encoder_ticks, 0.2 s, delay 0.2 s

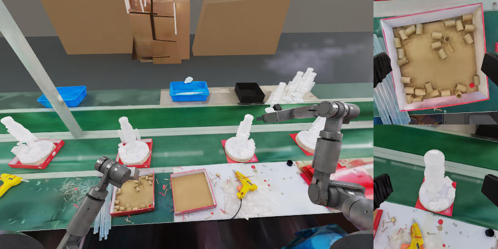R joints 133 -66 -76 -98 19 102 -15, 706 -419 422, 68 21 -70, 29 -96 0, 96. L joints 74 100 -76 -95 21 101 -25, 496 317 165, 31 0 -95, 0 -100 0, 96. Torso joints 204. Base. Camera 61 1 975, 73 0 -69, 0 -100 0
3562,1298,1182,933,2261,3203,1878,96,2885,3186,1182,962,2291,3197,1758,96,204,0,0,2048

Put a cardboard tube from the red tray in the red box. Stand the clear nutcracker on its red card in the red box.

3562,1298,1182,933,2261,3204,1878,96,2885,3186,1182,962,2291,3197,1758,96,204,9,-1,2048
